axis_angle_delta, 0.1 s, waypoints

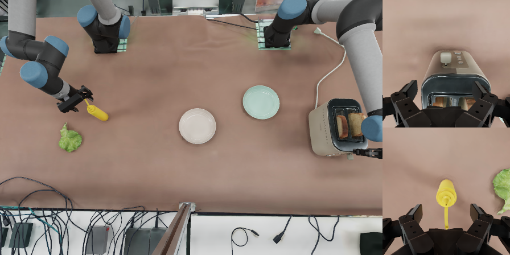R 483 -502 208, 0 0 -100, 62 -79 0, 75. L 732 726 227, -20 2 -98, -6 -100 0, 85. Camera 824 43 1046, -25 -4 -97, 1 100 -4

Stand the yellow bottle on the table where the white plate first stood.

right position: 0.0 0.0 -2.8; rotation: -0.94 -0.09 0.34 0.6; gripper: 7.5
left position: 0.0 0.0 -0.1; rotation: 0.08 0.97 -0.21 0.3; gripper: 8.5
